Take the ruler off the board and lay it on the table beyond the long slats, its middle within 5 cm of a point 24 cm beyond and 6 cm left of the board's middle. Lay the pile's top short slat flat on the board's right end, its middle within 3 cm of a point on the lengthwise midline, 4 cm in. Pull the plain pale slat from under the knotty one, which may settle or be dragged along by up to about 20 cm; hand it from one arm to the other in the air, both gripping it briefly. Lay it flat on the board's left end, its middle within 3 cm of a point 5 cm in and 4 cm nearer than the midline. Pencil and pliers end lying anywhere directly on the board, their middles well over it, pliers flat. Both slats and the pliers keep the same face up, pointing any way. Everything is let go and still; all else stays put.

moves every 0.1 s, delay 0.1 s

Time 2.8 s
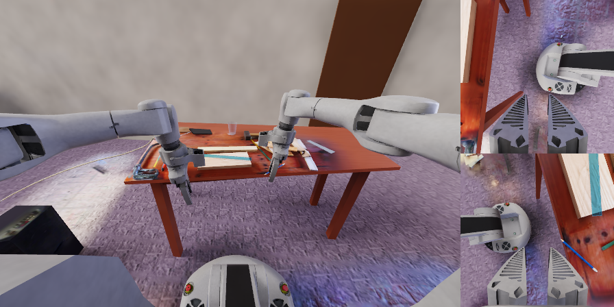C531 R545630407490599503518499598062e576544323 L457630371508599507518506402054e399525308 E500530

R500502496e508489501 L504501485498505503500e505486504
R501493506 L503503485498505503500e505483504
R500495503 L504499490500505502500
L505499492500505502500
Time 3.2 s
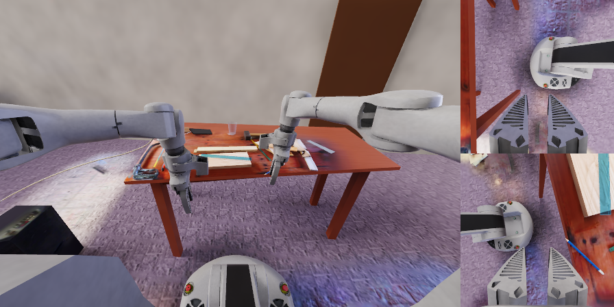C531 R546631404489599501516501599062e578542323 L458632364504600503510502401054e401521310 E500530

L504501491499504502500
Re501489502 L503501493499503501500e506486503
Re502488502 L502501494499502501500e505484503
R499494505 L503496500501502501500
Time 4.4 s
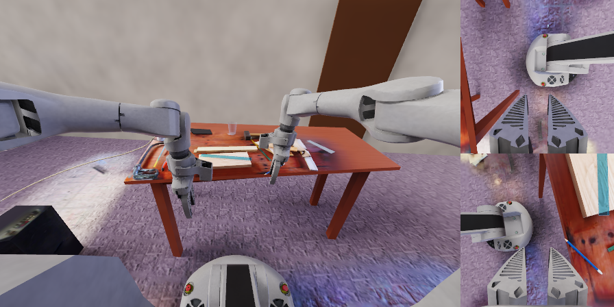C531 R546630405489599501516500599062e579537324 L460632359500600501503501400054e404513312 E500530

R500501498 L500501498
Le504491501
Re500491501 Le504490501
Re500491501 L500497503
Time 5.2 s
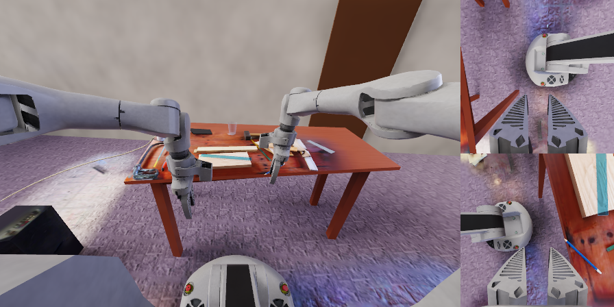C531 R546630405489599501516500599062e579535324 L460633358500600500503500400054e405511312 E500530

R501501498
R500500500
Re499493501 Le503494501
Re499493501 Le503494501
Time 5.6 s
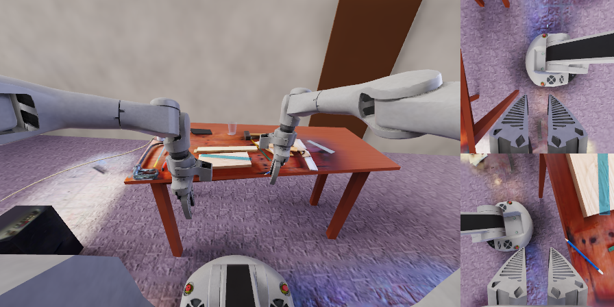C531 R546631404489599500516501599062e579534324 L460633358500600500503500400054e405510312 E500530

R499496503 L501498503
hold
hold
hold
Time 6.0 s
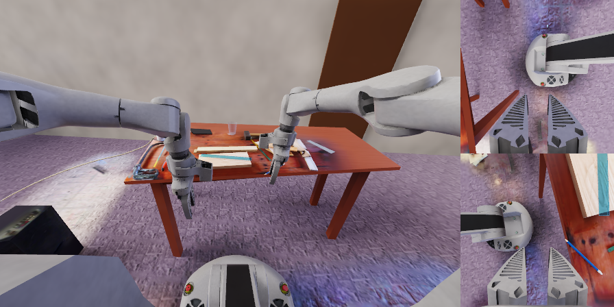C531 R545630405489599501516501599062e579533325 L460633358501600500503500400054e406509312 E500530

hold
hold
B505499499
B510499498
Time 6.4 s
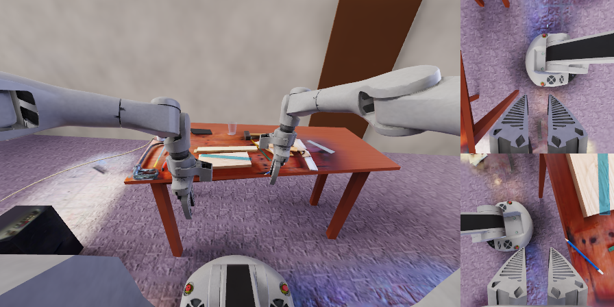C531 R546631404489599501516501599062e579533325 L460633358500600500503500400054e406509313 E500530

B515498497
B519498496
B521497496
B521497496
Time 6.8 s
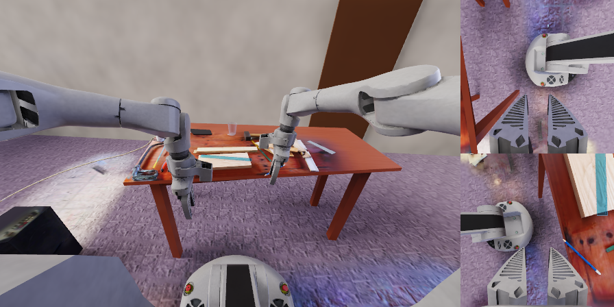C531 R549628409489599501516501599062e582530329 L463630363500600500503500400054e409506317 E500530

B521496496
B521496496
B521496496
B522496496
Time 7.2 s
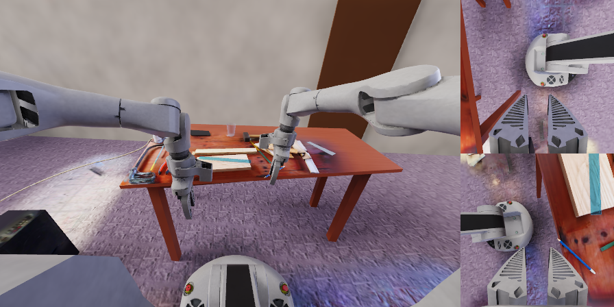C532 R548629404489599501517501599062e581531324 L462631358500600500503500400054e408507313 E500530

B522496496
B522496496
B522496496
B522496495
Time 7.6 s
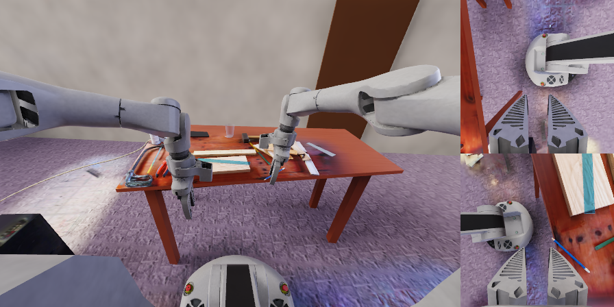C531 R547629402489599501516501599062e580532322 L461632356500600500503500400054e407508310 E500530

B521496495
B521496496
B521496496
B521496496
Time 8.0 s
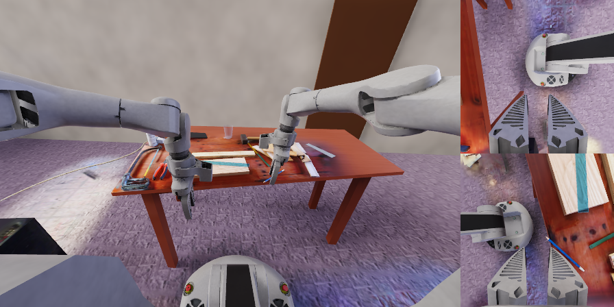C530 R548627407489599501517501599062e580529327 L462630362500600500502500400054e407505317 E500530

B522495496
B522495495
B522495495
B522496496
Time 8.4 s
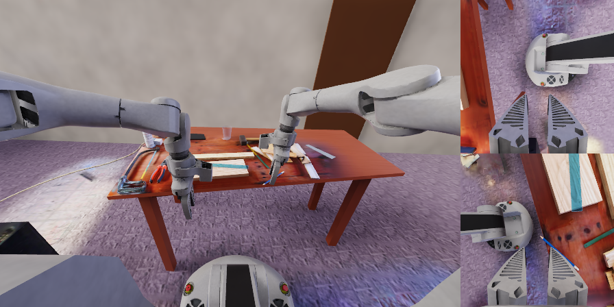C531 R547627407489599501517501599062e580529326 L461629361500600500502500400054e407505316 E500530

B522496496
B521496496
B521496496
B521496495
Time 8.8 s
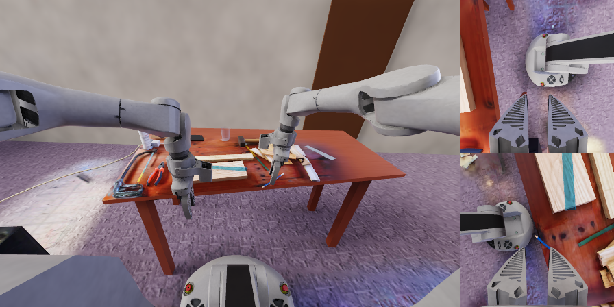C531 R546626409489599501516501599062e580528329 L460628362500600500504500400054e406504316 E500530

B521496495
B522496495
B522496496
B522496496
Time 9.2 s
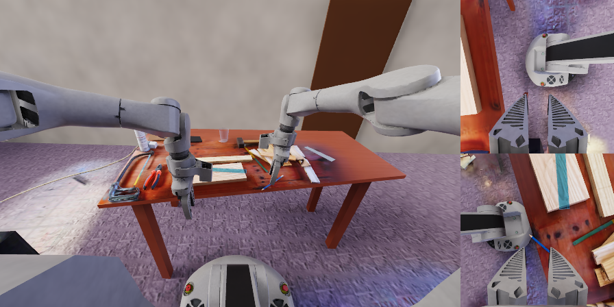C531 R548626406489599501516501599062e582528326 L462628360500600500503500400054e408504314 E500530

B522496496
B522496496
B521496496
B521496496
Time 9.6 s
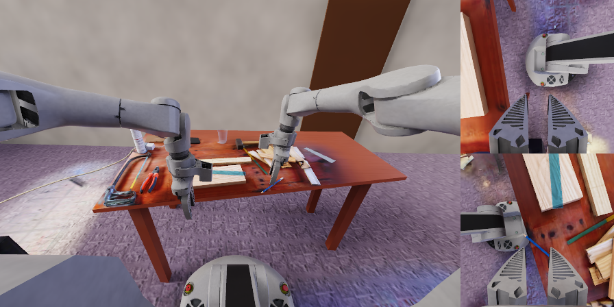C531 R545628407489599501517501599062e578530327 L459631361500600500502500400054e405507316 E500530

B521496496
B522496495
B522495495
B522495496
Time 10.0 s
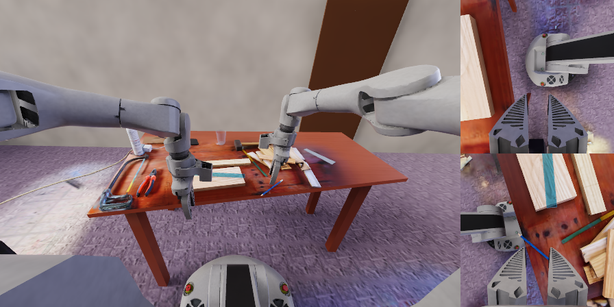C531 R547630406489599501517501599062e580532326 L461632361500600500502500400054e406508315 E500530

B522495496
B522496496
B522496496
B522496496
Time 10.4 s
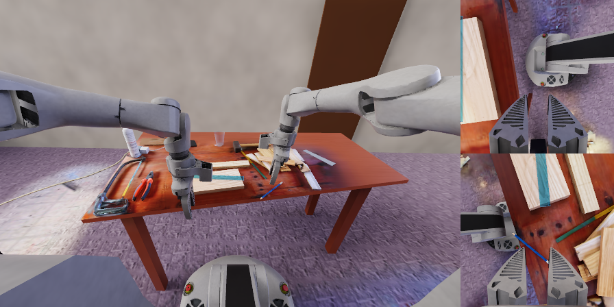C531 R548625408489599501517501599062e581527327 L462628362500600500502500400054e408503316 E500530

B521496495
B521496495
B521496496
B521496496
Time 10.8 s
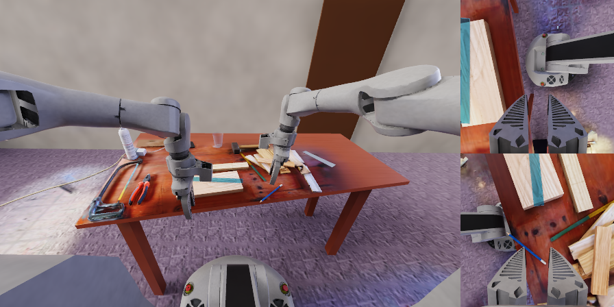C530 R547628404489599501517501599062e580530324 L461630358500600500502500400054e406506313 E500530

B522496496
B522496496
B522496495
B522496495
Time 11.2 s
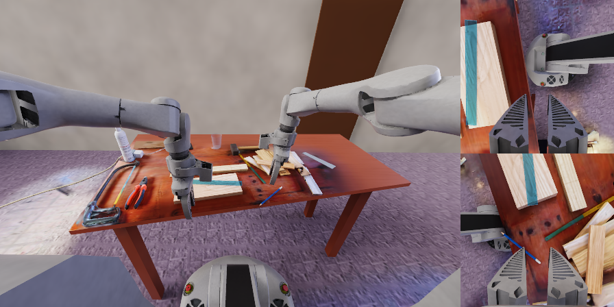C531 R547626402489599501516501599062e580528322 L461628357500600500503500400054e407504311 E500530

B522496495
B522496496
B522496496
B522496496
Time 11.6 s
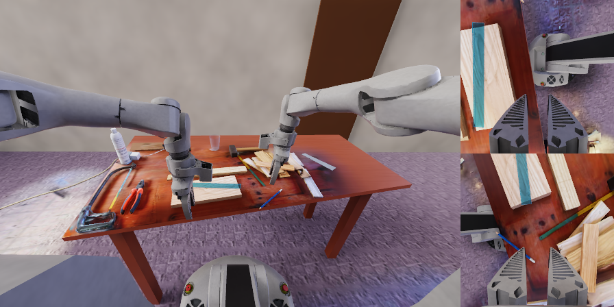C531 R547632405489599501516501599062e580534325 L461634359500600500503500400054e407510314 E500530

B522496496
B522496495
B521496495
B521496496
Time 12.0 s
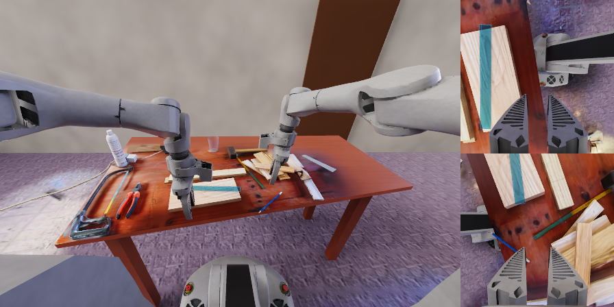C530 R549626406489599501517501599062e582528326 L463629360500600500503500400054e409505315 E500530

B521496496
B522496496
B522496496
B522496495
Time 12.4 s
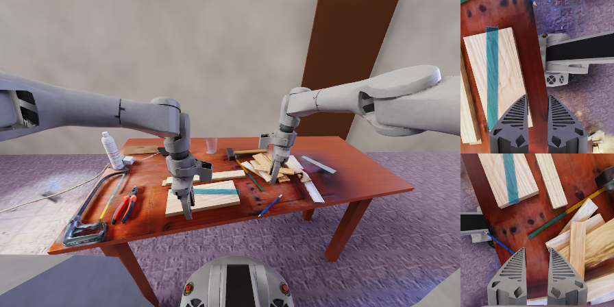C530 R543626409489599501516501599062e577528329 L458628362500600500503500400054e404504316 E500530

B522496495
B522496496
B522496496
B522496496
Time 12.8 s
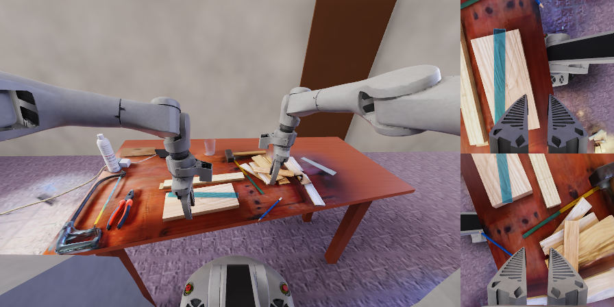C531 R548626406489599501516501599062e581528326 L462628360500600500503500400054e408504314 E500530

B522496496
B522496495
B521496495
B521496496
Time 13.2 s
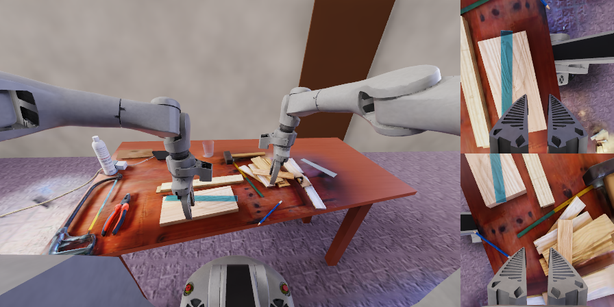C530 R549626410489599501515501599062e583528331 L464628363500600500504500400054e410504317 E500530

B521496496
B522496496
B522496496
B522496495
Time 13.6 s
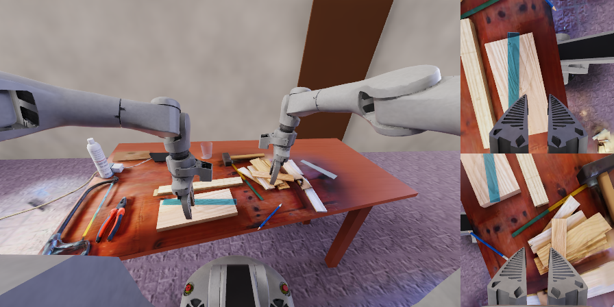C530 R546623407489599501517501599062e578525327 L459625362500600500502500400054e405501317 E500530

B522496495
B522496496
B522496496
B522496496
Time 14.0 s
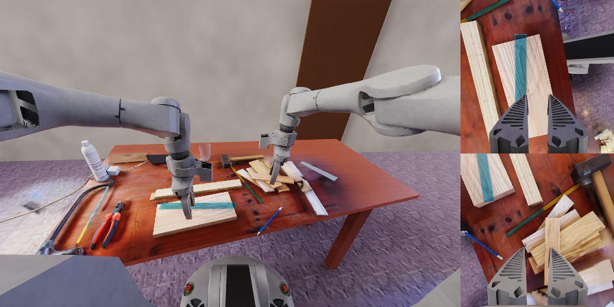C530 R546621409489599501516501599062e580523330 L460623363500600500503500400054e406499317 E500530

B522496496
B522496495
B522496495
B522496496
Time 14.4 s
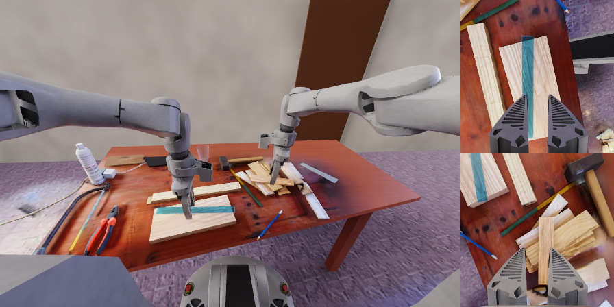C530 R548627408489599501516501599062e581529328 L462629362500600500503500400054e407505316 E500530

B522496496
B517496497
B512497498
B507497499
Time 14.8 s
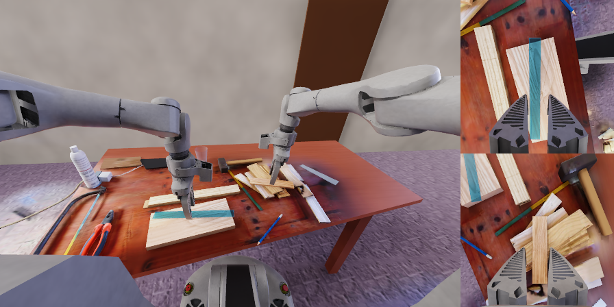C531 R549627404489599501517501599062e582529324 L463629359500600500502500400054e409505313 E500530

hold
hold
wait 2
R501503501 L501502501
R501507501 L502504502
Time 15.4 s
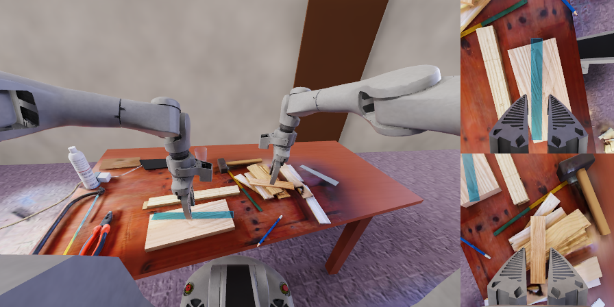C531 R549627404489599501517501599062e582530324 L463630359500600500502500400054e409506313 E500530

R501512499500500499500 L503507501
R500514499 L503508501
R501510499 L502505500
R502508499 L503505500
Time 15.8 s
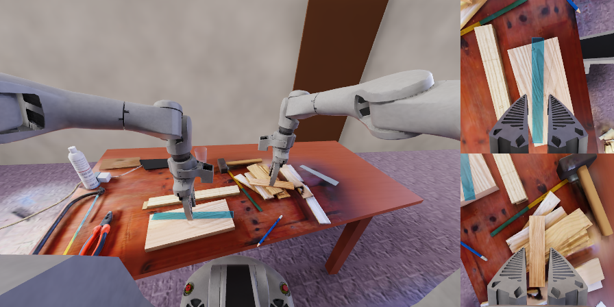C531 R549630405489599501517500599062e581531324 L464632359500600500502500400054e410507314 E500530

R502508499 L504506501e507498504
R502507499 L503505500e507497504
R501506499 L502502503
R501506499e498498500 L501503502
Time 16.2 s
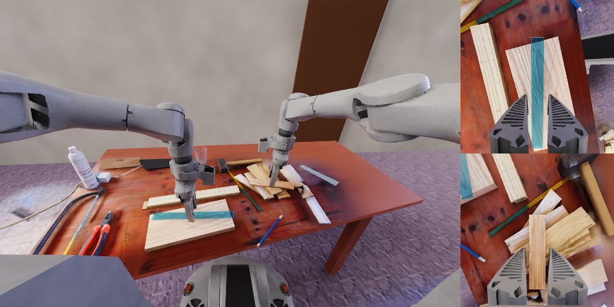C531 R549632405489599501517500599062e580532324 L465634359500600500502500400054e411506315 E500530

R501506499e498497500 L500504500
R499500502 L500504499
R499499502501499500495 L500503499
R500500501500499500495 L500503499
